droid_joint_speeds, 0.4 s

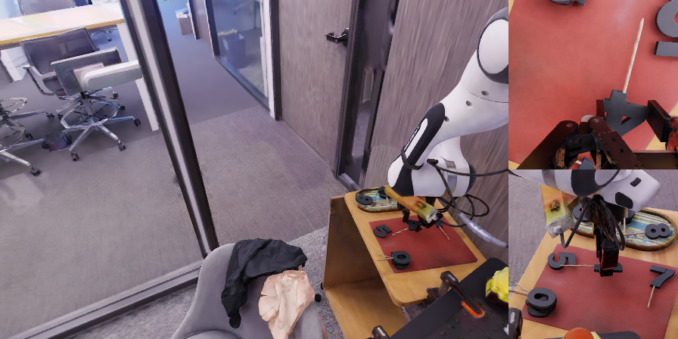R joints -24 38 -4 -132 10 170 50, 423 -238 38, -2 1 -100, 100 6 -1, 46. Camera 64 439 839, 71 -31 -64, -47 -88 -10

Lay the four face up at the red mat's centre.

[-0.10, 0.14, 0.06, -0.01, 0.05, 0.16, 0.01, 0.93]
